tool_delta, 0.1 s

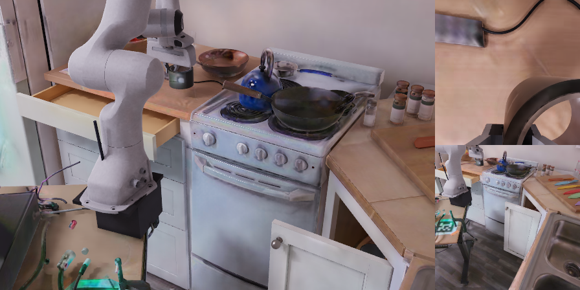R -171 767 1888, 2 100 -1, 86 -2 -52, 12. Camera 856, 0 50 87, 100 0 0

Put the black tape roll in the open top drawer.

R444488490502499501488
